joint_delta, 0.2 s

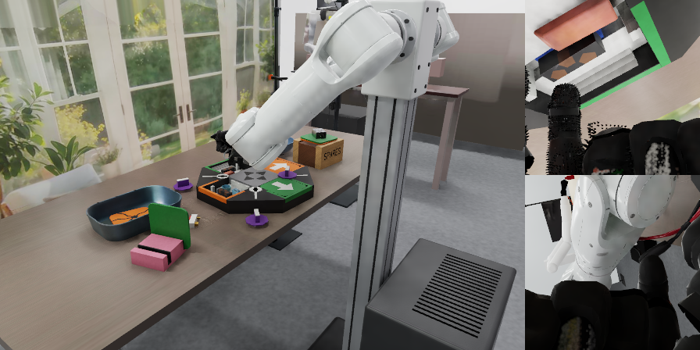R joints -33 -19 13 -107 -111 -5 -69, 333 -94 271, 36 54 -76, 51 -80 -33, 22, tips -7 -139 193, 4 -155 186, 0 -131 118, 8 -123 102, 20 -127 101. L joints 48 -72 -20 -75 61 23 -24, 537 -29 69, -2 -24 -97, 99 -10 0, 26, tips -30 144 189, -13 166 183, -19 132 96, -3 134 89, 8 132 78. Camera -325 938 550, 56 -73 -38, -79 -61 0

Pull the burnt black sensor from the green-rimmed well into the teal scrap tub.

R500500500500500500500502t500500500i500500500r500500500l500500500 L500500499502499500504499t500499500i500500500
